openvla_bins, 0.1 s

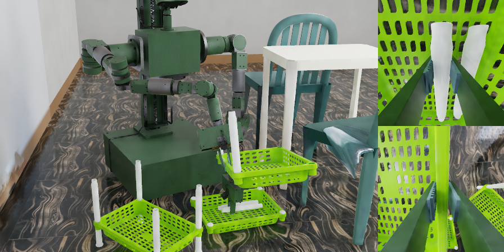R 134 146 1539, 21 98 -7, -98 21 -6, 17. L 201 395 2072, 0 94 35, -30 -33 90, 22. Camera 1111, 0 -94 -34

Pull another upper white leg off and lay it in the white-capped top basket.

128 128 128 128 128 128 0 128 128 128 128 128 128 1
